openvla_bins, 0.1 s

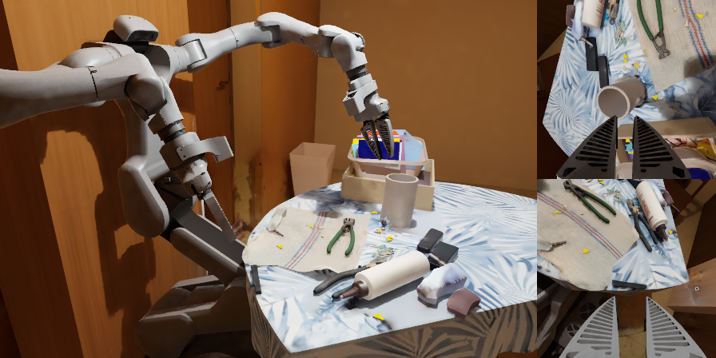R -89 120 818, 46 87 15, 18 7 -98, 45. L 351 -76 1090, 37 92 14, -68 16 71, 27. Camera 510, 0 -94 -34

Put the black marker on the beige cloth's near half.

129 129 129 126 122 130 85 125 126 131 128 128 128 56
